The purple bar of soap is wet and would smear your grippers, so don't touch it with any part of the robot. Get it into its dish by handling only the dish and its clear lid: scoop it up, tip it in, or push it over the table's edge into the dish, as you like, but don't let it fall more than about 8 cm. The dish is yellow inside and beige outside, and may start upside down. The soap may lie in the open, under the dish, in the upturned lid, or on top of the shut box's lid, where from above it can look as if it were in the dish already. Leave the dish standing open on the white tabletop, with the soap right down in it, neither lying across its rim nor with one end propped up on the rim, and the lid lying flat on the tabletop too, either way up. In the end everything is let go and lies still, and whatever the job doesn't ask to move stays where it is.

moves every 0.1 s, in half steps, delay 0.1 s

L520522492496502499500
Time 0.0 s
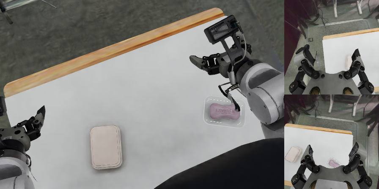C575 R538709340459558570587500550121e594703230 L422704296480559578597503523121e459699178

L540542485492502497500
L547550481491502497500
L549548482492502497500
L550550480492502497500
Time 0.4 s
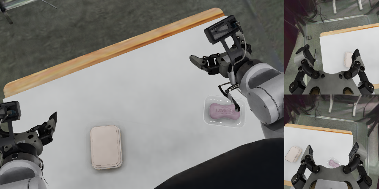C575 R538709340459558570587500550121e594703230 L429712293481563575598503522121e463699174

L547550481491504497500
L547550481491504497500
L547552481491502497500
L547552481491502497500
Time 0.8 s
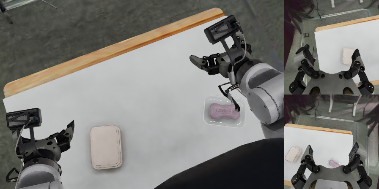C575 R538709340459558570587500550121e594703230 L439722289484568571598503520121e467698169

L547552481491502497500
L550554480491504497500
L549550482491504497500
L547550481491502497500
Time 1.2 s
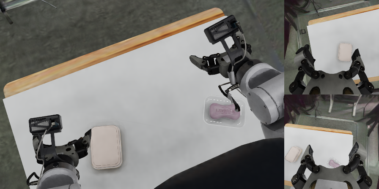C575 R538709340459558570587500550121e594703230 L448732285487573567598502517121e471697166

L550552480491502497500
L548552479491502497500
L548552479491502497500
L547552481491502497500
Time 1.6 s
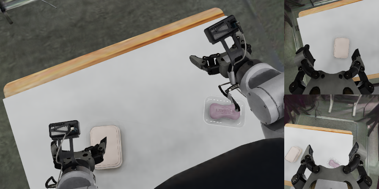C575 R538709340459558570587500550121e594703230 L457742282489577563599501516121e474696163

L545548483491504497500
L528528489
L522522491
L522524491496500499500
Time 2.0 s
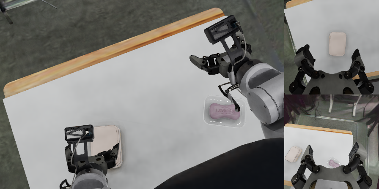C575 R538709340459558570587500550121e594703230 L463748280491579561599501514121e476695162

L524528488494500498500
L518520492496500499500
L515516493
L513512494496500499500
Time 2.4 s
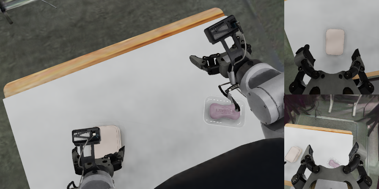C575 R538709340459558570587500550121e594703230 L467752278492581559599500514121e477695162

L511512493
L510512495
L510512497
L510512495498502499500
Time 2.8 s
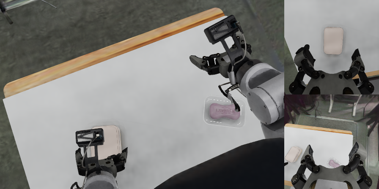C575 R538709340459558570587500550121e594703230 L469754277492581557599500514121e478695162

L508506496
L503502499
hold
hold
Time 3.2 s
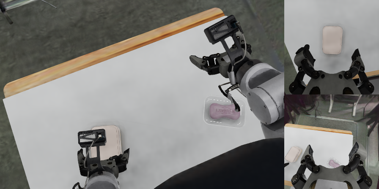C575 R538709340459558570587500550121e594703230 L470755277493582557599500513121e477695162

L501528498498502499500
L501548498498504499500
L499552497500506500500
L498534499
L497528497
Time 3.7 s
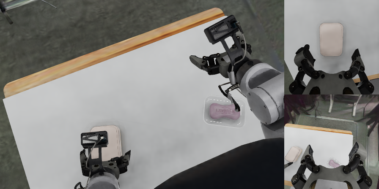C575 R538709340459558570587500550121e594703230 L470764277495582557600499510121e476695163

L497524501
L498524499
L499520502
L499512502
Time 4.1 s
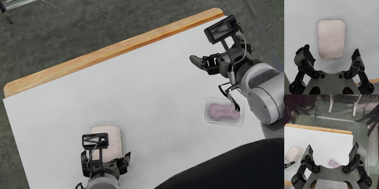C575 R538709340459558570587500550121e594703230 L470768276495582557600500509121e476696163

L499510502
L497510501
L497514501
L497514501
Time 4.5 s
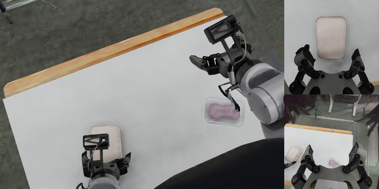C575 R538709340459558570587500550121e594703230 L470770276495582557600500509121e476696164

L499508502
hold
hold
L499500502500500500460
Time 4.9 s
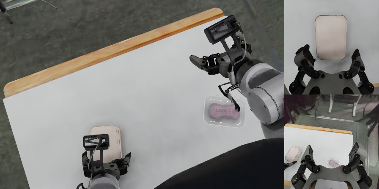C575 R538709340459558570587500550121e594703230 L470772276495582557600500510121e476696164

L499500502500500500460
L500500500500500500460
L501500498500500500460
L500500500500500500460
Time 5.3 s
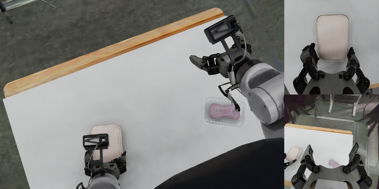C575 R538709340459558570587500550121e594703230 L470771277495582557600500510096e476696165

L500500500500500500460
hold
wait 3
R493502491497498509460 L500470500
R484504481493496519460 L500440500
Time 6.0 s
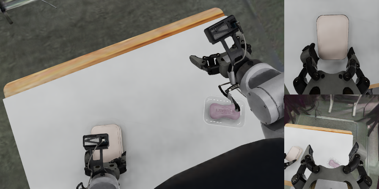C575 R537709340457558570586503551110e594703229 L470770276495582556600499510096e476696164

R482508474492496523460 L500422504
R489506483494498515460 L499450502
R490506481494498517460 L505450504503504492490
R481504476492494523467 L509438505502506484490
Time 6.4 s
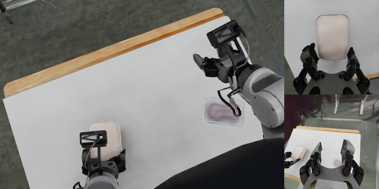C575 R534710336448554566583517553049e593703225 L471759276498582557600497509096e476695162

R484508475492496523482 L502434511504504482490
R482510474490496526493 L503448514506504477490
R475514465486494531500 L509454516507508469490
R473516462486494533500 L508454520508508467490
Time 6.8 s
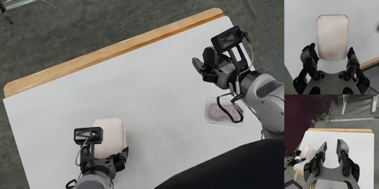C575 R529710330434547559575536555032e591703219 L474748279517579559597477503095e475696163

R473514462487494536500 L505456521508508467490
R475514463487494536500 L508458520508508467490
R475516463486494533500 L508460520508508467490
R473516462486492533500 L509462521506510466490
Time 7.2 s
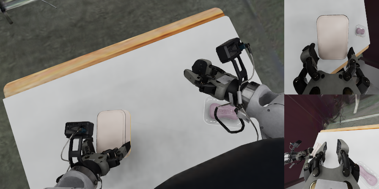C575 R523712322421533552560558555032e589702213 L477739282540568561588453495095e473697167

R473514462485492535500 L508462520507510464490
R475516463485494535500 L508460520509508465490
R473516462485494535500 L508462518506508466490
R473516462485494535500 L510462519506510466490e461506524
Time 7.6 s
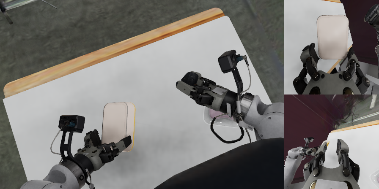C575 R517713315412516544539576551032e587701209 L481731285560552560572432487095e469699173

R472514462486494533500 L509460521508510467490e453504523
R470514461486492533500 L509464516506510466490
R470514461485492535500 L513464516507510464490
R470514461485492535500 L512462519506510466490e461500526
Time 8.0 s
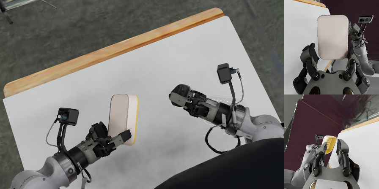C575 R511715307408497539516588545032e585700207 L484722289576531558550416478095e462700178

R470514461485492535500 L512462519506510466490e455498524
R470514461487492536500 L511464517506510466490
R469512463487492534500 L513466516506510466490
R479510477491494518500 L508478512505506481490e468496516
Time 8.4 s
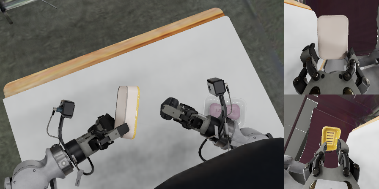C575 R506717299409477535491592537032e583700207 L486714292584507553526408472095e457699183

R490506492496498505500 L509478510504506482490e462494511
L511480506503508480490
L511480510503508480490
L505486508502504488490
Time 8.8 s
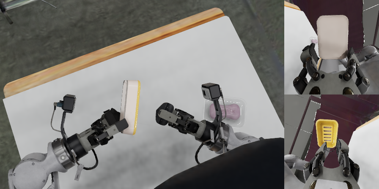C575 R505717298409476535489593536032e582701207 L488710294587494550511406468095e452699187

L504486506502502490490e470494506
L507486505502504488490e464492506
L506492502503506491490
L507490505503504491490
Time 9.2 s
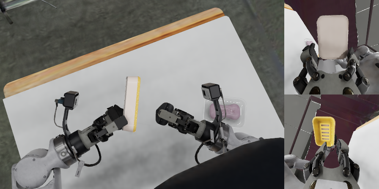C575 R505717298410476535489593536032e582701207 L489707295587486548503406467095e449698189

L506488507502502490490
L506486507502504488490e481494512
L503490503503504492490e473492509
hold
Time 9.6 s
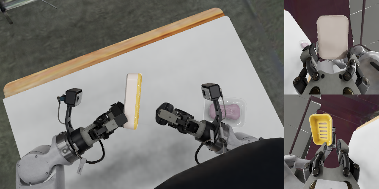C575 R505717298410475535489593536032e582701207 L490705296586479546495406465095e448698192

hold
hold
hold
R478492513500498504500
R459488523499498508500
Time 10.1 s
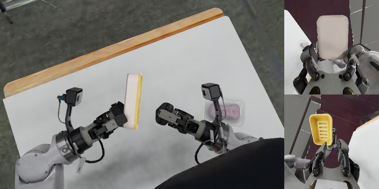C575 R504717299410475534488593535032e581701208 L490705296587479545496406465095e447697192

R457484525501498509500
R470490517500498506500
R476492512
R477492511
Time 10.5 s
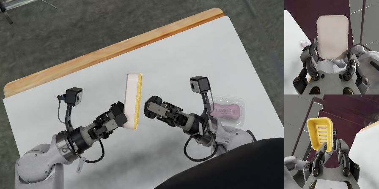C575 R497715303411470534483592535032e577702213 L490705296587479545496406465095e447697192

R478494509
R483496506
R488498504e507502509
R490498503e509502510
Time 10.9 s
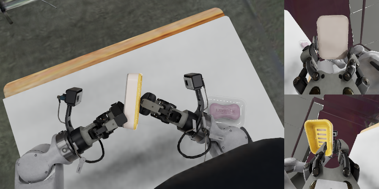C575 R493713305411470534482592535032e575703214 L490705296587479545496406465095e447697192

R489500500
R488498504
R487498506
R492498504
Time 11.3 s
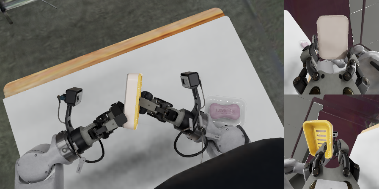C575 R491713305411470534483592535032e575703215 L490705296587479545496406465095e447697192

hold
hold
R500502500500500500468
R500502500500500500468
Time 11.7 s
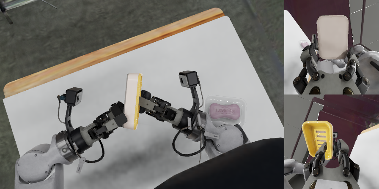C575 R491713305411470533483592535019e575703216 L490705296587479545496406465095e447697192

R500500500500500500480
R500502500500500500492
R500502500500500500492
R500500500500500500492
hold
Re509502503
Re509502503
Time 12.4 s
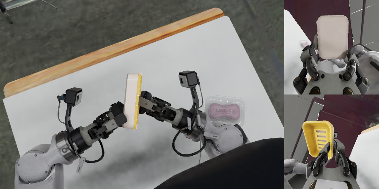C575 R490712305411470533482592536009e575703216 L489705296587479546496406465095e447697192

hold
L502500501500500500526
L502500501500500500526
L502500501500500500523
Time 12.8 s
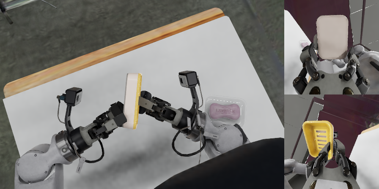C575 R490713305411470533483592535009e576703216 L490705296587479545495406465115e447697192

L500502500500500500505
hold
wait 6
R526512493501498496492 L473506488499498502500
R553522483502496494492 L445510475498496506500
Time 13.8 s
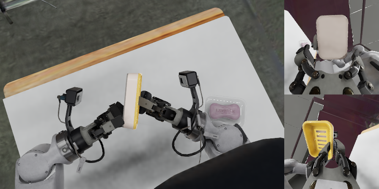C575 R492713305410470533482592536009e578703216 L489705295587479545495406465120e445697191

R569532481503496492492 L428516469499494508500
R543522488502498494492 L456510480e459484478
R525524501508492484492 L459506491498492516500e452480469
R521528508514484473492 L451504495495486530500
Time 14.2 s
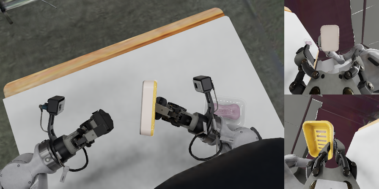C575 R501718301407475528486592537009e585703217 L478708291586485549504406466120e439694185

R523532519518482468492 L444498496498482535500
R517530523520482469492 L449498498498482535500
R511530521518482468492 L453496500498482535500
R511530521518482468492 L455494500498482533500
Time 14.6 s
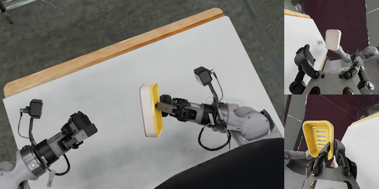C575 R504725305401494514501588548009e591704225 L467707292579508560532410470120e432690177

R511528521518482468492 L455494500498484533500
R511528523518482468492 L454494502498484535500
R511528521518482468492 L454494504498482535500
R511530521518482468492 L454494502498482535500
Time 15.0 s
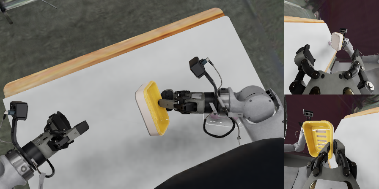C575 R506731308401515501513579559009e595703235 L458707293567528569556420478120e428686171

R511530521518482468492 L455494500498482535500
R511528521518482468492 L455492500499484536500
R512528524518482468492 L457494501498484533500
R512528524517482470492 L456494503498482533500e495492485
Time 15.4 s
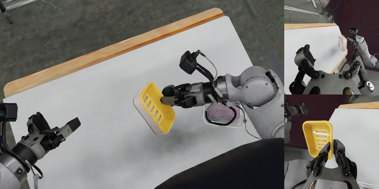C575 R508738311408537491521567571009e597702244 L449707293548544576576437488120e425683167

R511528523517482470492 L456492503498482535500e496492488
R511528521518482468492e514480554 L456490503498484533500
R511526521518482468492e515478557 L456490503500484534500
R515528523518480468492 L456492503499484536500
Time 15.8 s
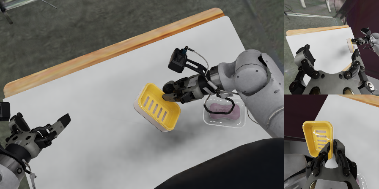C575 R511744315420558486524553581009e597699254 L438706294525555580591458500120e423681165

R512528524518480468492 L461494502498484535500
R511526523518482468492 L461492502498484533500
R509526522517482470492e500478547 L461490502498484533500
R509526521517482470492e499474549 L458492504498484535500
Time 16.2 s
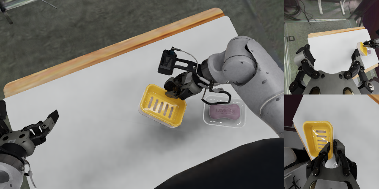C575 R513750318436575484522538590009e596696262 L429705295500560580597482513120e421679166

R516530525519482466492 L460492504498484535500
R514528525518482468492 L462492505498484533500
R508538520517482472492 L482494504499492519500
R503544516513484477492e480484531 L499496502
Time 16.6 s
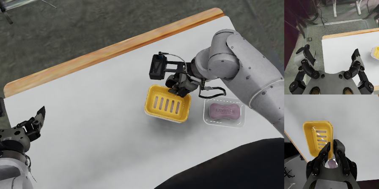C575 R517758323457590488516521596009e594692270 L422704296480559578597502524120e418678169

R499536508508490484492e488484526
R503530510505496491492
R504528508
R502526501
